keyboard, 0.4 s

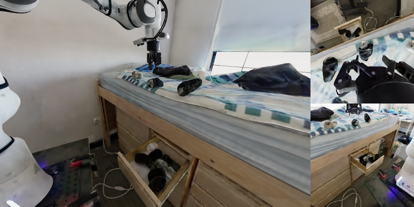R -6 72 682, 7 100 3, -43 1 90, 88. Camera 120, 2 39 92, 100 -6 0

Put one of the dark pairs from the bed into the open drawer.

> d4 s5 e1 j1
